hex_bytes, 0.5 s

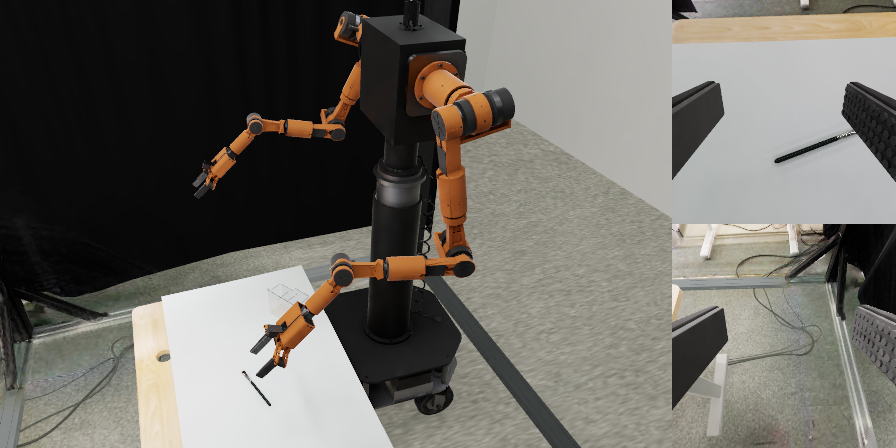R -510 990 1658, -71 67 -21, -29 0 96, 73. L -203 1056 912, -68 70 -23, -31 2 95, 72. Base. Camera 1218, 0 56 83, 100 0 0

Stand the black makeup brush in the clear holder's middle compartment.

80080080080080080000280080080080080080000E92D795800
